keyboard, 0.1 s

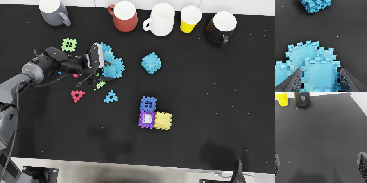R 301 597 -24, 19 44 88, 97 2 -22, 100. L -106 777 305, 69 71 12, 11 6 -99, 49. Camera 798, 0 96 28, 100 0 0

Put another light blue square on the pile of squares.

L> d11 r10 w4 k1 q4 j1 x10
